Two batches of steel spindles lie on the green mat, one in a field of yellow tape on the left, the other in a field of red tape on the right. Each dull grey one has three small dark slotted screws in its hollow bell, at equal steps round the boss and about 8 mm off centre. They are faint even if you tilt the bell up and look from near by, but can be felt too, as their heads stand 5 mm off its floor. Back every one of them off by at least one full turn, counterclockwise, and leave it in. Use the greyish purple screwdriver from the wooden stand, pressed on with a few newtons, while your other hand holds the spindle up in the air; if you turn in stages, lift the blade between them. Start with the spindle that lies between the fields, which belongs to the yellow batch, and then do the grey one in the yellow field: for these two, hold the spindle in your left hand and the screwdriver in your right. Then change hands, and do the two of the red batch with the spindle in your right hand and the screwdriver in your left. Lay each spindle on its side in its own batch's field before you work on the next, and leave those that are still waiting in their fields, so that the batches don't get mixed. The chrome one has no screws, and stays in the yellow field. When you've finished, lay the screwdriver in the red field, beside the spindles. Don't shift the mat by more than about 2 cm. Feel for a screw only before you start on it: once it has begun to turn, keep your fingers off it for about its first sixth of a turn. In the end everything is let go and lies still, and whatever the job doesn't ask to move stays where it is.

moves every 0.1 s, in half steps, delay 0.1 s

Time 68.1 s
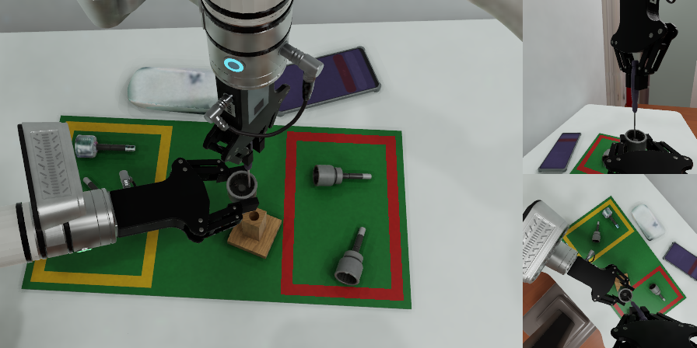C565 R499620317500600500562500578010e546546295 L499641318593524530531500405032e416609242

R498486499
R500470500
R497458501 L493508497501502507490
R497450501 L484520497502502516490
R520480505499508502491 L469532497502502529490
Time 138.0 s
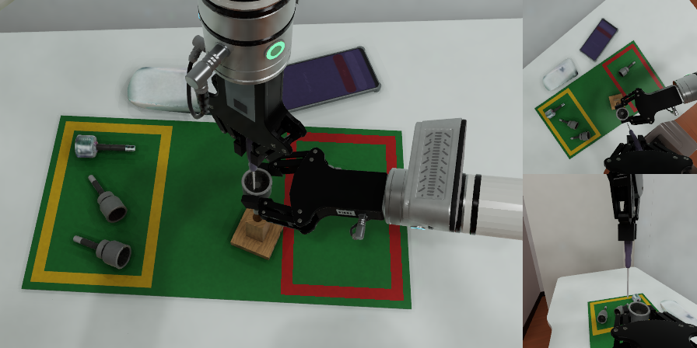C565 R499641318408530523524500597033e598604252 L500612314500600500581500441010e457540285

L508506517
L509504515
L508502512
L504506506
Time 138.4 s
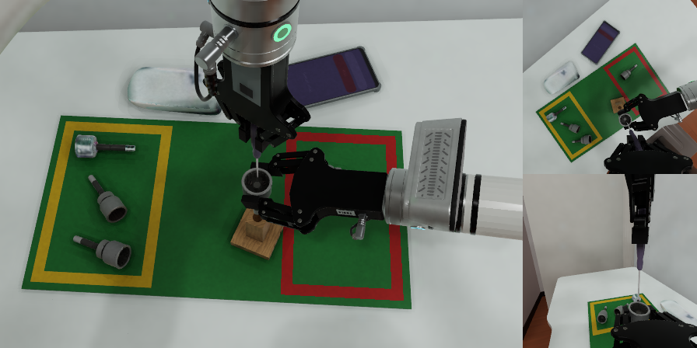C565 R499641318408530523524500597033e598604252 L501613318500600500581500441010e461541284

L504512502
L501514498
L500510500
hold
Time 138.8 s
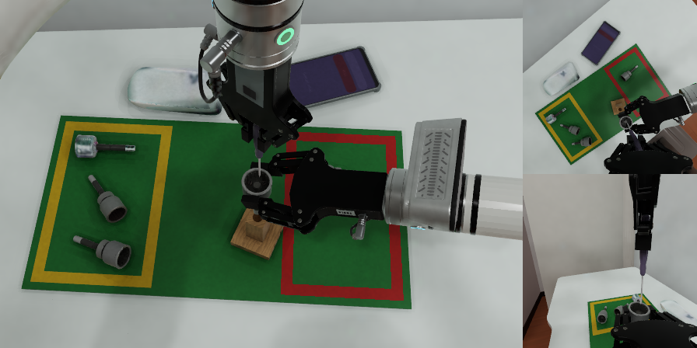C565 R499641318408530523524500597033e598604252 L501615318500600500581500441010e462541284

hold
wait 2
L504506502
L505510502
L508512501
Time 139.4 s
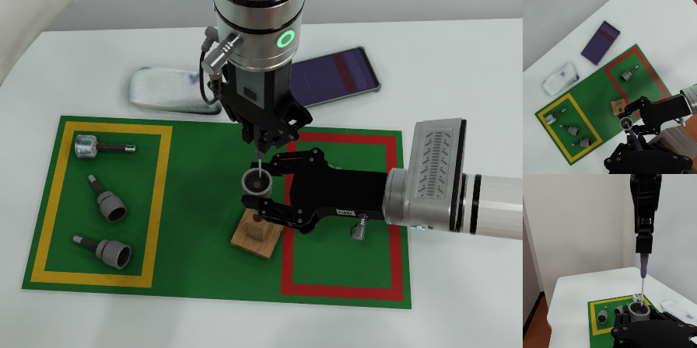C565 R499641318408530523524500597033e598604252 L501617318500600500581500441010e462542284

L506510501
L504508500
L502508501
L500508500
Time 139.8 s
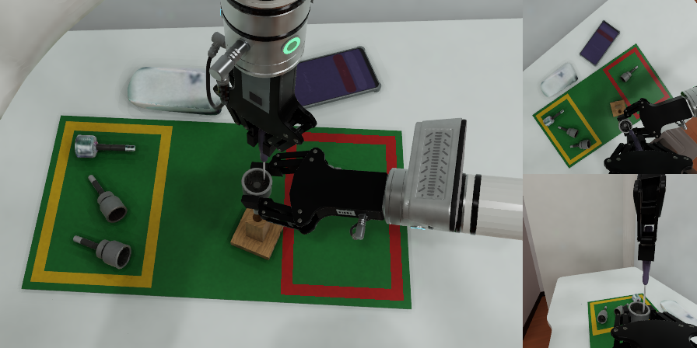C565 R499641318408530523524500597033e598604252 L502618319500600500581500441010e463543284

L500510500
L500506500
hold
hold
